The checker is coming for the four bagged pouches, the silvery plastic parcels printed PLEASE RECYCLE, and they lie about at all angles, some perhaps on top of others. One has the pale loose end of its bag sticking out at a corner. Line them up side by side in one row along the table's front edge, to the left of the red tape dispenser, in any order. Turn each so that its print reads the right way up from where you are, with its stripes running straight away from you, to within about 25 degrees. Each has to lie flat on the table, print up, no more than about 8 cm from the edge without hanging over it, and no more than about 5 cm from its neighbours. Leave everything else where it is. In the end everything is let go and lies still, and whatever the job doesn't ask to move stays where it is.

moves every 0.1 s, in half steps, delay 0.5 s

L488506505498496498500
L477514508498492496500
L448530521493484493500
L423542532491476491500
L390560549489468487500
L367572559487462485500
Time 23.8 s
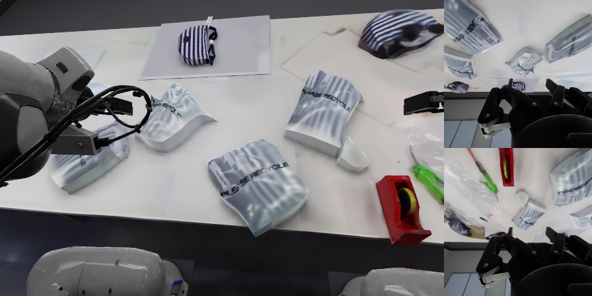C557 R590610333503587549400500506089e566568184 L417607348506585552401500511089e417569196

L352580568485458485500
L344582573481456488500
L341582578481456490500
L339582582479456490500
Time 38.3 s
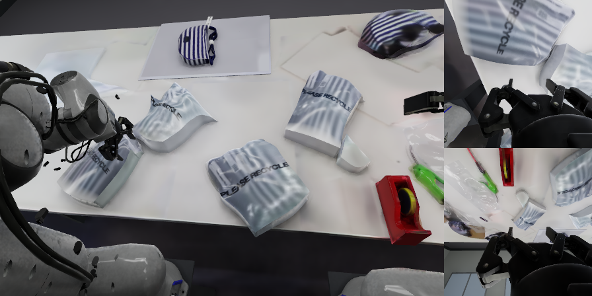C557 R590610333503587549400500506089e566568184 L386679366500600500531500595089e416543276

hold
hold
hold
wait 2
L500498502
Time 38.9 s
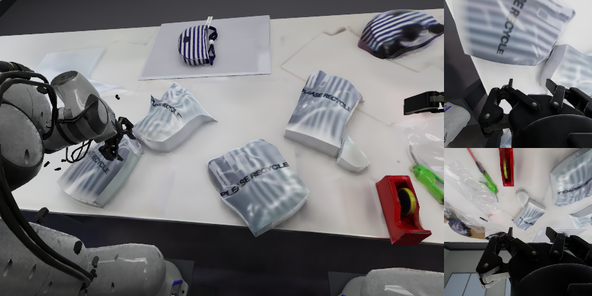C557 R590610333503587549400500506089e566568184 L386680366500600500530500595089e416543276

L500512504
L500528504
L500554504
L502576502
L504592500
L506598499
L506592499
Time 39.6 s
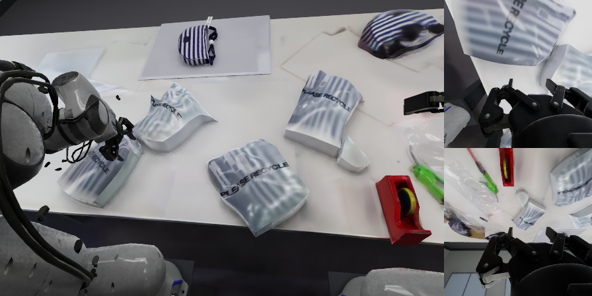C557 R590610333503587549400500506089e566568184 L386680366500600500530500595089e416543278

L504582500
L490556505
L477534510502504496500
L464514524502500496500
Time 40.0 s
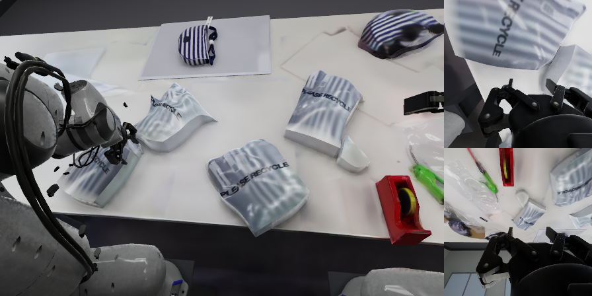C557 R590610333503587549400500506089e566568184 L385690366499600500529501596089e415546285

L457504530502496496500
L446502545502488496500
L441502556501480494500
L433504561499474494500
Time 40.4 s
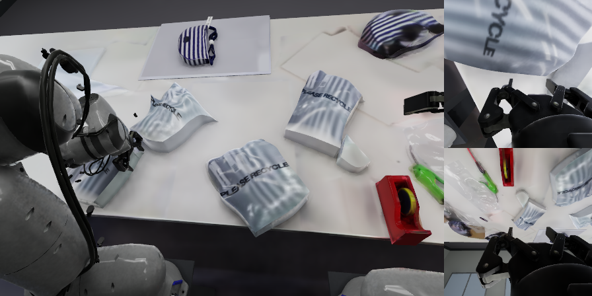C557 R590610333503587549400500506089e566568184 L385701366498600499529502596089e414550295

L428504563497470494500
L424506562495466494500
L423506560495464494500
L419506558497464492500
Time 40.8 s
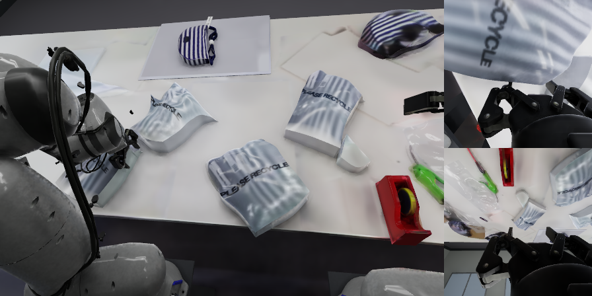C557 R590610333503587549400500506089e566568184 L379702371498600501525500597089e413552299

L419506554497464492500
L418508548497466492500
L418508544497466492500
L433508535497472492500
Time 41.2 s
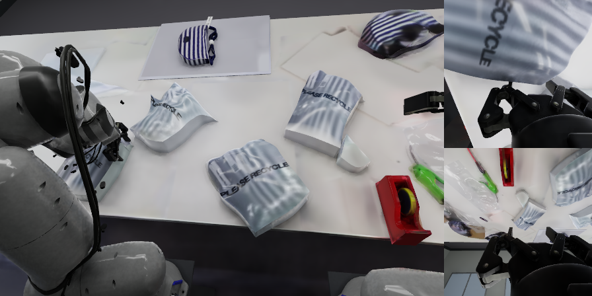C557 R590610333503587549400500506089e566568184 L368702380497600501512499599089e410556304

L446506527497478492500
L469506517497486492500
L487504509497490492500
L498502502497494492500
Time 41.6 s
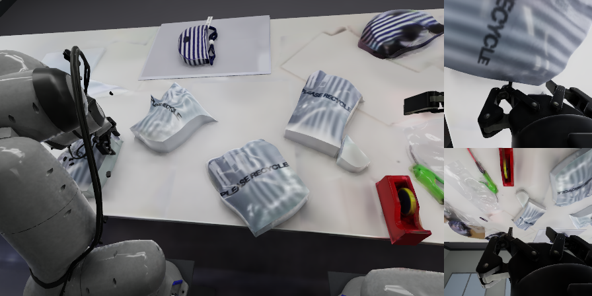C557 R590610333503587549400500506089e566568184 L356702388497600501495499600089e406562310

L502500498497496492500
L502498498499496492500
L504498496499496492500
L502498496499498492500
